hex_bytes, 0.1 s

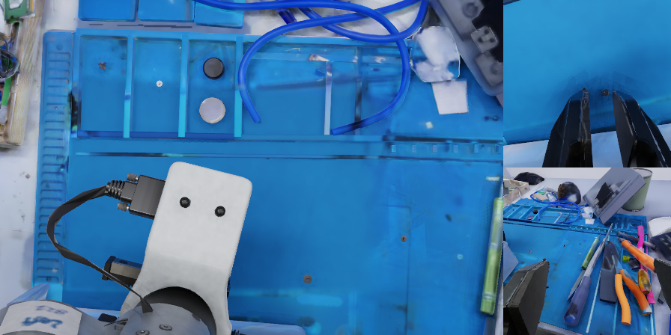R 208 363 -190, -24 28 93, 97 4 24, 80. L -47 474 -64, 4 98 21, 97 2 -25, 17. Camera 497, -2 100 1, 100 2 0

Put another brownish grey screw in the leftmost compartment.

8008008008008008000008078048028098077FBC62
